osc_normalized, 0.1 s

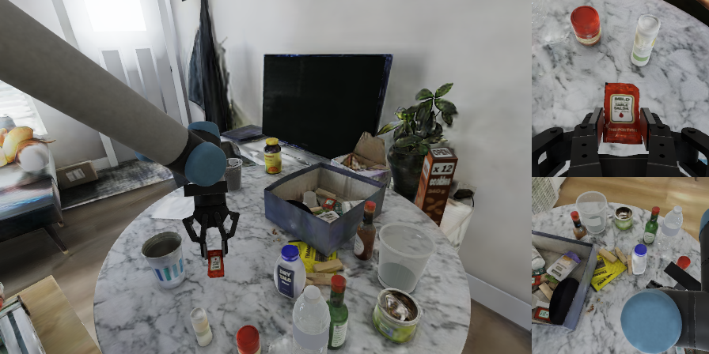R 414 -14 124, -36 -38 -85, -76 65 3, 33. Camera 150 -422 551, 67 59 -46, 64 -77 -5

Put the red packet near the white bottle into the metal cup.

[-0.043, 0.089, 0.079, 0.107, -0.098, 0.019, 0.23]
